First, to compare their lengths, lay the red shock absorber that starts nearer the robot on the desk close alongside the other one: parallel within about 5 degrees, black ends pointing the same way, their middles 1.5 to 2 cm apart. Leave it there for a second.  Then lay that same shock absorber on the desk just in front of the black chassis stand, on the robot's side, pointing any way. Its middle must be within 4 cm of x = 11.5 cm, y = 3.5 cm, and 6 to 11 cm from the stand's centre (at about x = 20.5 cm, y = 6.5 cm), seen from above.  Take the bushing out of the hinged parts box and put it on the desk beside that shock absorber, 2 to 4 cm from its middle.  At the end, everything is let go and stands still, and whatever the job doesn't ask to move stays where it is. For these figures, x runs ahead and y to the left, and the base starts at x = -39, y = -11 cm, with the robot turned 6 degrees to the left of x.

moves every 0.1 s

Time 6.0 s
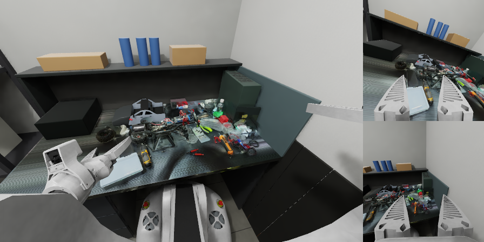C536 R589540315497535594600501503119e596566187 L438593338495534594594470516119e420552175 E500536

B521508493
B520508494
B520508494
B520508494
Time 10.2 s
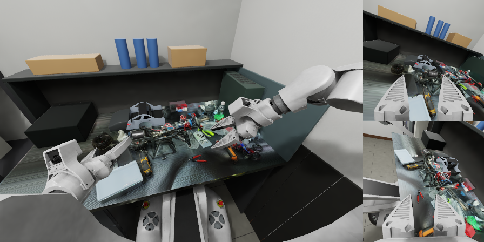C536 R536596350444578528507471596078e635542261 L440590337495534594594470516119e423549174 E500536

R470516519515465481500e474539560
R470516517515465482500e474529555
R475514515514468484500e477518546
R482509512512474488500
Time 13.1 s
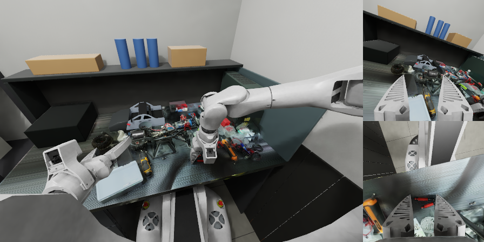C536 R528638352500599516400501496078e606536311 L440590337495534594594470516119e423549174 E500536

R498504506
R499502506
R500505502
R500504501e499490503
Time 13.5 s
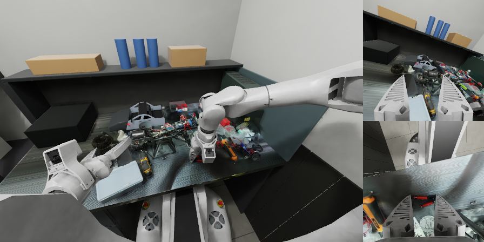C536 R527639354500598517400501496078e605534312 L440590337495534594594470516119e423549174 E500536

R500503499e499490503
R500500500 B500500500
R500500500
R500500496
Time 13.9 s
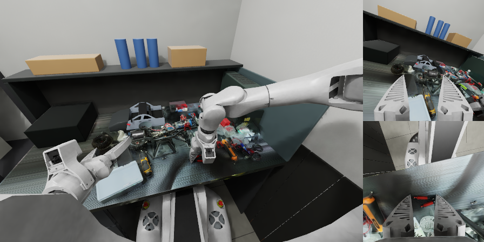C536 R527638354500598518400501496078e605533312 L440590337495534594594470516119e423549174 E500536

R500498497
R500498499
hold
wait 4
R500500500500500500495
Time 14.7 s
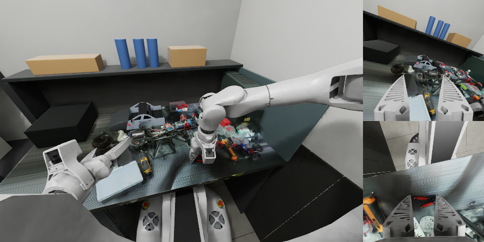C536 R527638353500598517400501496076e605533312 L440590337495534594594470516119e423549174 E500536

R500500500500500500495
R500500500500500500494
R500500500500500500494
R500500500500500500494
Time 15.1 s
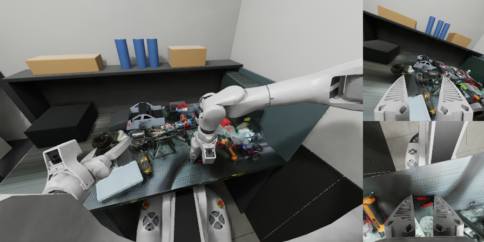C536 R527638353500598517400501495068e605533312 L440590337495534594594470516119e423549174 E500536

R500500500500500500494
R500500500500500500495
R500500500500500500495
R500500500500500500507
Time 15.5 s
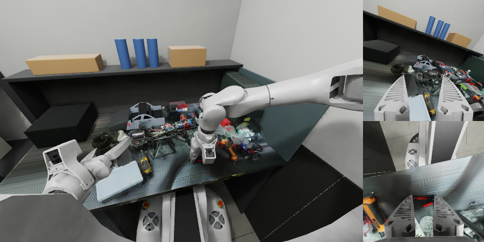C536 R527638353500598517400501495067e605533312 L440590337495534594594470516119e423549174 E500536

hold
hold
hold
R500501500500500500514
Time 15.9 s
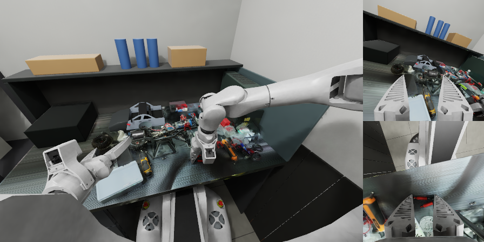C536 R527638353500598517400501495069e605533312 L440590337495534594594470516119e423549174 E500536

R500501501500500500509
hold
hold
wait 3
R500502501
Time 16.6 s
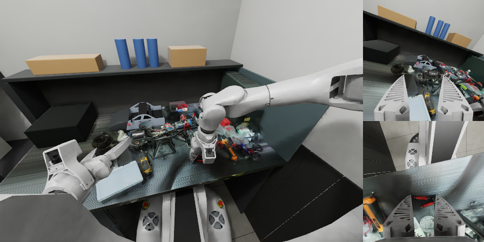C536 R527638354500598518400501496076e605533312 L440590337495534594594470516119e423549174 E500536

R500503501
R500503500e497486505
R500502499e497486505
R500500500
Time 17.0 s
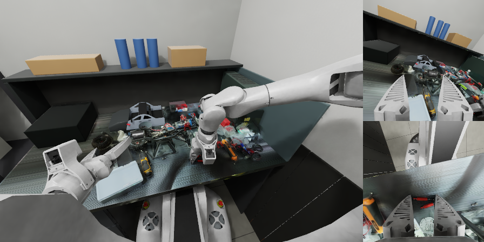C536 R527639353500599517400501495076e605531313 L440590337495534594594470516119e423549174 E500536

R500500500
hold
hold
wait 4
R500500500500500500495
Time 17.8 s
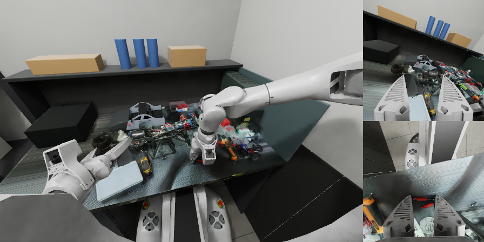C536 R527639353500598517400501496076e604530313 L440590337495534594594470516119e423549174 E500536

R500500500500500500495
R500500500500500500494
R500500500500500500494
R500500500500500500495
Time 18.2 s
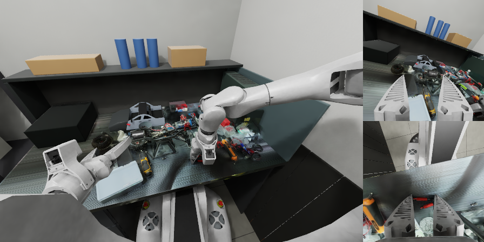C536 R527639353500598517400501495069e604530313 L440590337495534594594470516119e423549174 E500536

R500500501500500500495
R500500501500500500507
hold
hold
